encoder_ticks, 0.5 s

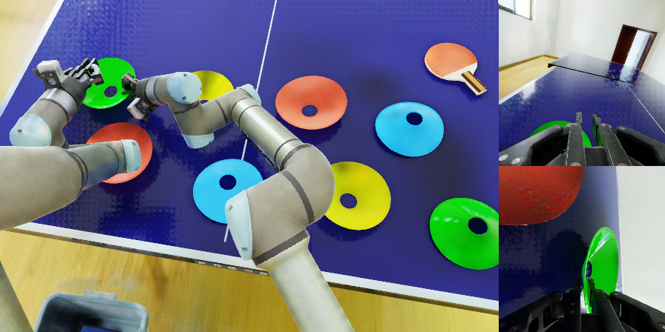R joints 120 -15 39 -164 -67 72, 759 418 38, 41 71 -58, 30 50 81, 13. L joints 96 -57 112 -216 -102 -187, 723 460 205, 94 -11 -33, -5 -98 19, 18. Camera -3 24 1023, 47 3 -88, 1 -100 -3
3414,1878,2489,179,1289,2872,13,3139,1401,3322,-406,892,-75,18

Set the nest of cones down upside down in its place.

3412,1864,2488,197,1295,2884,0,3139,1401,3322,-406,892,-75,18
